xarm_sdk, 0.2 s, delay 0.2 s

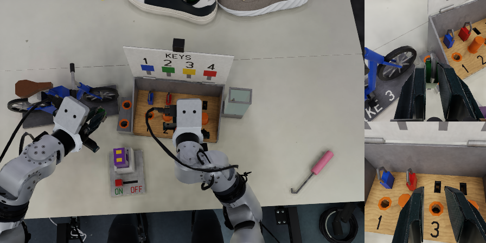R 359 -58 113, 83 3 -56, 0 -100 -5, 22. L 347 129 150, 69 -47 -55, -57 -82 -1, 12. Camera 133 -46 835, 27 -1 -96, -3 -100 0
right.set_servo_cartesian([359.2, -58.1, 112.8, -174.5, -56.1, -4.5])
right.set_gripper_position(229)
left.set_servo_cartesian([347.0, 129.2, 150.2, -178.9, -56.4, -35.6])
left.set_gripper_position(120)

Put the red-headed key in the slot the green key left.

right.set_servo_cartesian([372.0, -33.5, 99.6, -179.6, -55.6, -5.2])
right.set_gripper_position(221)
left.set_servo_cartesian([345.1, 134.4, 145.5, -180.5, -55.2, -33.8])
left.set_gripper_position(0)
